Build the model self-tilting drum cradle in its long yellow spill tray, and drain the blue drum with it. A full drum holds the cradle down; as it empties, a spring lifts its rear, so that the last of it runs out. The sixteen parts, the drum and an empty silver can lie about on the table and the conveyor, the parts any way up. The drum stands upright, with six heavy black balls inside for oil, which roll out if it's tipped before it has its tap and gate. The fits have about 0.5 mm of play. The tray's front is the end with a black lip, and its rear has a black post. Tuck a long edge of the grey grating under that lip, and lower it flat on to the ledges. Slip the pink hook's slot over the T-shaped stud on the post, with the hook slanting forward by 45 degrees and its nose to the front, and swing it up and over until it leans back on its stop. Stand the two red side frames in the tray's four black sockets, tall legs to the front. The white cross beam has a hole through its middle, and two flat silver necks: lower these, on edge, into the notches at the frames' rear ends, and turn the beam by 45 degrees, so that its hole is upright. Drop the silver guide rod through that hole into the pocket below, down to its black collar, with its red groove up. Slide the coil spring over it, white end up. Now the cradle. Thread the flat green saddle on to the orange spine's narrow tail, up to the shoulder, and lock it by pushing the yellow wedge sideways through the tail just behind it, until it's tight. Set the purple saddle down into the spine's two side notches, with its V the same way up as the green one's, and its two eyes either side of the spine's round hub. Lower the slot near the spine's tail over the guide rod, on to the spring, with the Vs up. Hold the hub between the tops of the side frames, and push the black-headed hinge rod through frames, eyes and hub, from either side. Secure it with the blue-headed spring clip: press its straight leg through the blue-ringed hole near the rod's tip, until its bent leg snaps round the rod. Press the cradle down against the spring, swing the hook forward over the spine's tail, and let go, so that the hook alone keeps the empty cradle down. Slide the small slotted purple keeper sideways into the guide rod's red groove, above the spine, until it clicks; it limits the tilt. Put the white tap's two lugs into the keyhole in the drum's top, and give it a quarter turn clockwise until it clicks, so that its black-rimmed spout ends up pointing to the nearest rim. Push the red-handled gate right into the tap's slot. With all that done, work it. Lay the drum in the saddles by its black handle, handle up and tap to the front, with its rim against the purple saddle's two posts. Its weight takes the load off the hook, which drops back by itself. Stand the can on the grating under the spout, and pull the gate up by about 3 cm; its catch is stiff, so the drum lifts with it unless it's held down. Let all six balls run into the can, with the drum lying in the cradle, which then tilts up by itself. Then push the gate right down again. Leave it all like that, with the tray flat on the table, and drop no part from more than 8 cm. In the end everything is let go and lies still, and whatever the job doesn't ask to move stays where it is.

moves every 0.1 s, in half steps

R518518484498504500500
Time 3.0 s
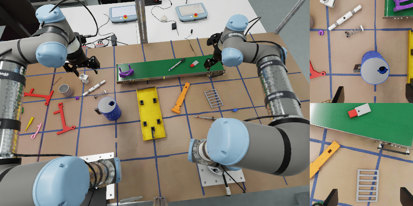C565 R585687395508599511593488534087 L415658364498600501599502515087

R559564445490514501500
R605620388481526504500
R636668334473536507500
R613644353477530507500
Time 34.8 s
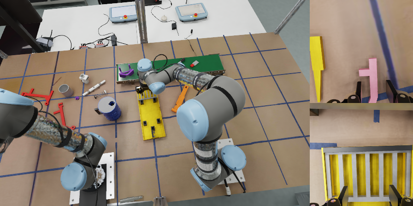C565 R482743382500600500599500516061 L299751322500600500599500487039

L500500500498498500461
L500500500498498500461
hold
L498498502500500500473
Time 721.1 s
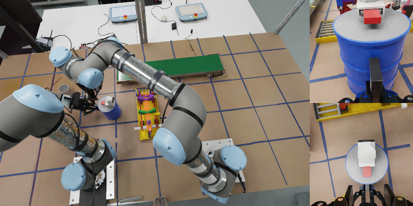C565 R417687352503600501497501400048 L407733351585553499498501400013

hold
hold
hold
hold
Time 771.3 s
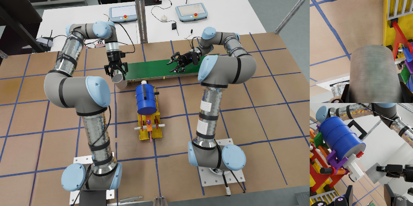C565 R518702407414498449465429561048 L442703383512567426598480498071

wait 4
L505508505502496502490
L524530515503484506490
L553558527504468513490
L584590539504452519490
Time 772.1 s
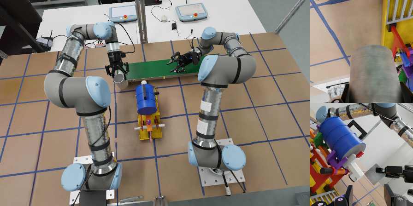C565 R518702407414498449465429561048 L444705384515568428598483504071

L611616548501438524490
L626630554499430526490
L631630553497428526490
L619618547495434522490
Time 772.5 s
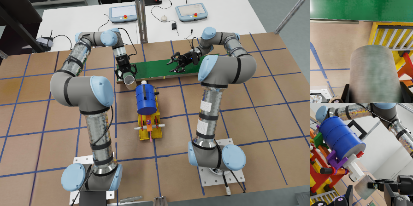C565 R518702407414498449465429561048 L456717390525570433596492527071

L594592536494448517490
L564562524495464511490
L539538513497480506490
L521522507498490504490
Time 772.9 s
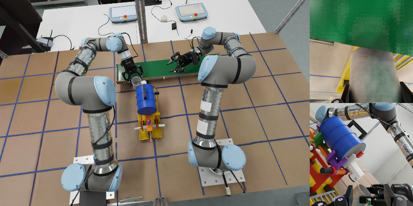C565 R518702407414498449465429561048 L467728394534571438588499547071

L510512501
L506508501
L502506500
L502504500
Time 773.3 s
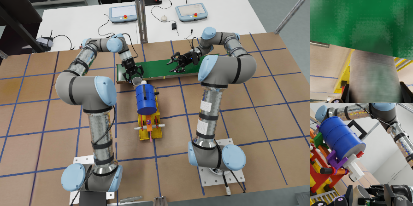C565 R518702407414498449465429561048 L468729394534571438588500548071

hold
hold
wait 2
L507502491
L516504484
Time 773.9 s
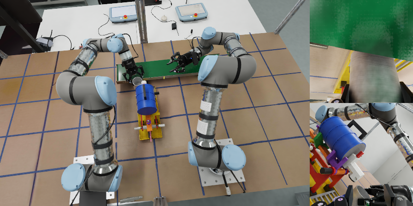C565 R518702407414498449465429561048 L468729394534571438588500548071

L523508475
L530508469
L532508470
L532508470
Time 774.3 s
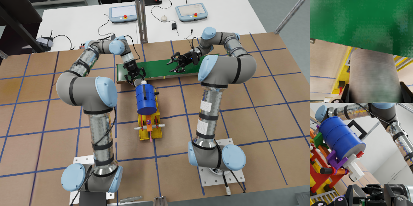C565 R518702407414498449465429561048 L472731391534571438588500548071

L530508471
L528506473
L523506475
L519504480
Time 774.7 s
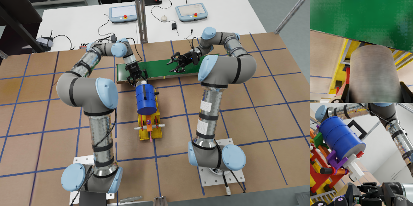C565 R518702407414498449465429561048 L475732388534571438588500548071

L516504482
L514504484
L514504486
L514504486
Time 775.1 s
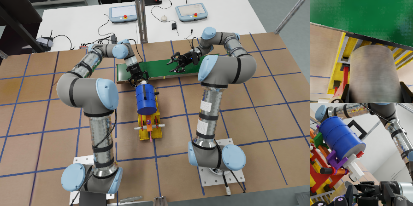C565 R518702407414498449465429561048 L477732386534571438588500548071

L514504488
L512504487
L511504489
L509502489
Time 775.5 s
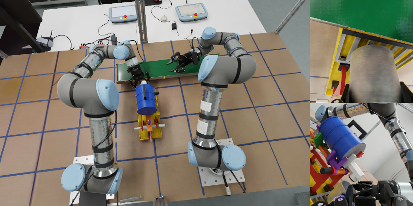C565 R518702407414498449465429561048 L478733385534571438588500548071

L509502489
L509502491
L507502491
L507502493
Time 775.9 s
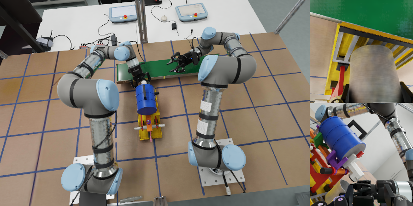C565 R518702407414498449465429561048 L480734384534571438588500548071

L507500493
L505500495
L505500495
L502502496
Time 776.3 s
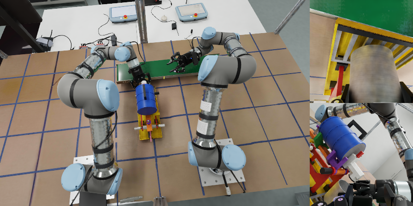C565 R518702407414498449465429561048 L480734383534571438588500548071

L502502496
L502504496
L502504496
L502504496
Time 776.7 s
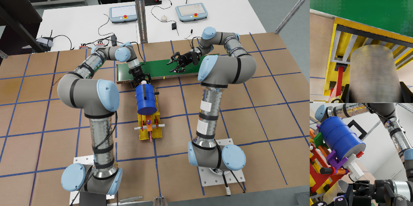C565 R518702407414498449465429561048 L481735383534571438588500548071

L502506496
L502506496
L502504496
L500504496
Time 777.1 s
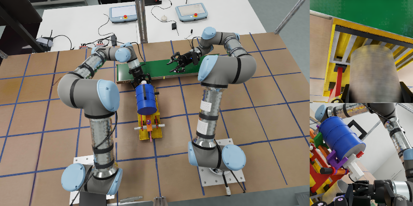C565 R518702407414498449465429561048 L481735383534571438588500548071

hold
hold
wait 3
L500500500500500500516
L500500500500500500516
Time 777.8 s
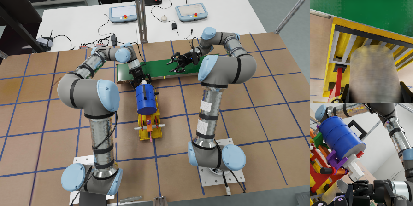C565 R518702407414498449465429561048 L481735382534571438588500548071

L500500500500500500516
L500500500500500500516
L500500500500500500516
hold
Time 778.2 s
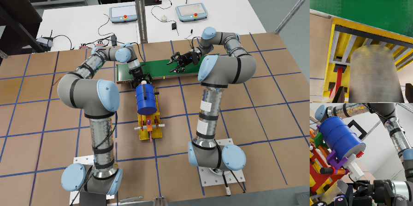C565 R518702407414498449465429561048 L481735382534571438588500548087

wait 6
L495492507
L492484515
L487474523
L484470528
L485474524
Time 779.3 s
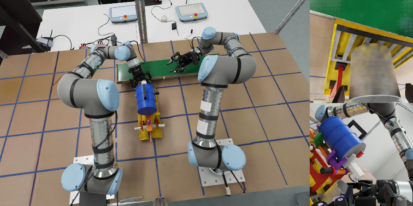C565 R518702407414498449465429561048 L480733384534571438588500548087

L485472526
L485472526
L482468530
L482468530
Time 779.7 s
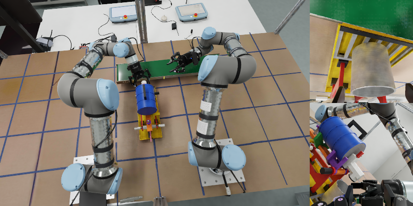C565 R518702407414498449465429561048 L478729387534571438588500548087

L485472526
L488480519
L490488513
L493494507
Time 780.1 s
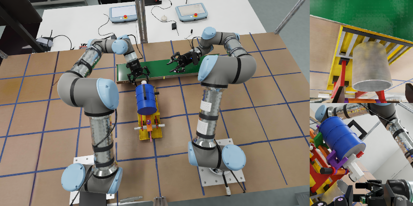C565 R518702407414498449465429561048 L477727390534571438588500548087

L495498505
L498498504
hold
hold
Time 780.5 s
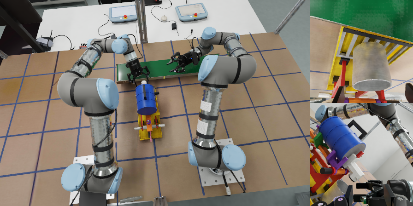C565 R518702407414498449465429561048 L477727390534571438588500548087

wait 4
R497500496504498500500
R490500483516492504500
R479502461535480508500
R466504433557466513500
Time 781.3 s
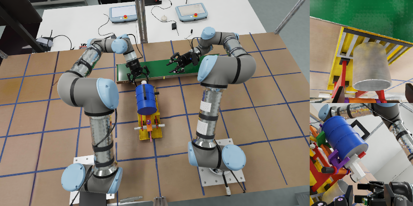C565 R518702405416500446465425556048 L477726390534571438588500548087

R457510410580450518500
R451518393602434525500
R450526385617420533500
R452532385630404538500
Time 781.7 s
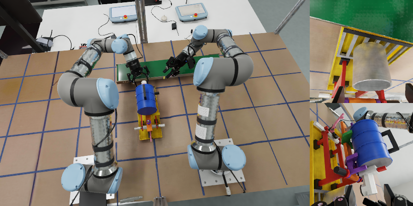C565 R512704393430517430464408513048 L477726390534571438588500548087

R457538396638390543500
R460538414641376546500
R461534439643366548500
R460522467641358546500
